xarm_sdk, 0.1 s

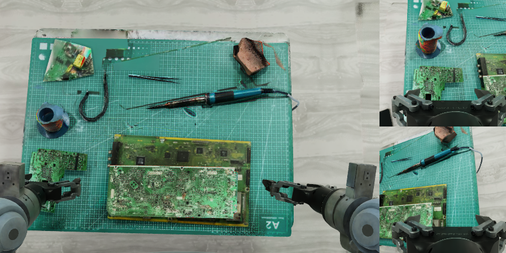R 309 -192 134, 36 40 -84, 1 -90 -43, 103. L 318 283 84, 43 -12 -90, -7 -99 10, 103. Camera 115 -4 1403, 24 1 -97, 3 -100 0
right.set_servo_cartesian([309.4, -191.6, 133.6, -153.2, -19.0, -8.8])
right.set_gripper_position(850)
left.set_servo_cartesian([317.9, 283.3, 83.6, 173.7, -25.7, -1.3])
left.set_gripper_position(850)

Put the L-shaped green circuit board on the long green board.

right.set_servo_cartesian([310.1, -204.8, 139.0, -153.4, -19.1, -8.8])
right.set_gripper_position(848)
left.set_servo_cartesian([305.0, 324.5, 65.2, 178.8, -25.8, -4.5])
left.set_gripper_position(847)
